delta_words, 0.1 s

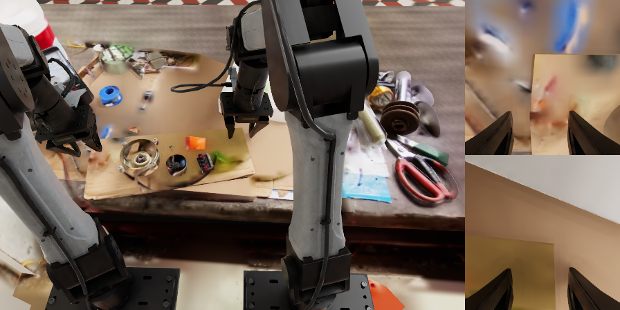R 12 562 477, -14 99 -6, 98 15 15, 46. L -316 549 424, 16 99 2, 98 -16 15, 45. Camera 580, -1 81 59, 100 1 0

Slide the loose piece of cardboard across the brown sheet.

R left 3 down 13 away 4 tipaway 2 ccw 1 close 1 L right 4 down 22 away 1 tipaway 1
